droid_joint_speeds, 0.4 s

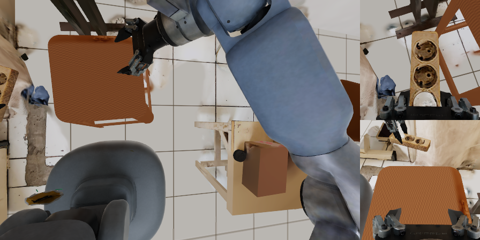R joints -4 36 -33 89 26 -16 -69, 459 -118 602, -6 66 -75, 100 8 0, 79. L joints 48 -18 16 -122 -97 42 -42, 347 262 467, 31 -10 -94, -27 -96 1, 50. Camera 296 -199 1011, 0 -20 -98, 0 -98 20

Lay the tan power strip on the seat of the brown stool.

[0.00, 0.00, 0.00, 0.00, 0.00, 0.00, 0.00, 0.25, -2.48, 0.19, 2.29, -0.09, -0.17, 0.00, 0.41, 0.94]
